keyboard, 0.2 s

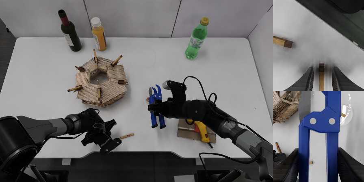R 79 720 261, -50 81 32, 86 51 6, 47. L -136 845 182, 0 100 0, -82 0 -58, 25. Camera 859, 0 91 42, 100 0 0

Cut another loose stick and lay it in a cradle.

R> x1 L> f1 q1 x25
